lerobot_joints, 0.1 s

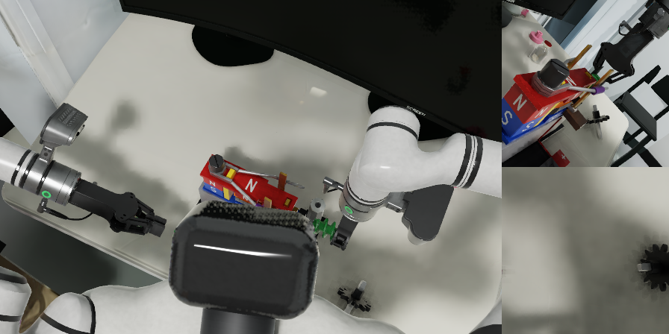R joints 59 82 -134 -109 -105 -89 11, 249 -137 131, 0 0 -100, -94 34 0, 19. L joints -15 -79 109 59 53 97 -110, 205 159 189, -18 -91 -37, -74 -12 66, 12. Camera -44 -20 981, 42 5 -91, 13 -99 0
{"right_j1.pos": 59.1, "right_j2.pos": 81.8, "right_j3.pos": -134.1, "right_j4.pos": -109.5, "right_j5.pos": -105.2, "right_j6.pos": -88.9, "right_j7.pos": 10.6, "right_grip.pos": 30, "left_j1.pos": -15.2, "left_j2.pos": -79.5, "left_j3.pos": 108.6, "left_j4.pos": 59.4, "left_j5.pos": 53.4, "left_j6.pos": 97.4, "left_j7.pos": -109.9, "left_grip.pos": 20}

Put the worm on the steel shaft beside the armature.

{"right_j1.pos": 60.7, "right_j2.pos": 83.4, "right_j3.pos": -134.2, "right_j4.pos": -107.8, "right_j5.pos": -105.2, "right_j6.pos": -89.1, "right_j7.pos": 11.0, "right_grip.pos": 0, "left_j1.pos": -15.2, "left_j2.pos": -79.5, "left_j3.pos": 108.6, "left_j4.pos": 59.4, "left_j5.pos": 53.4, "left_j6.pos": 97.4, "left_j7.pos": -109.9, "left_grip.pos": 20}
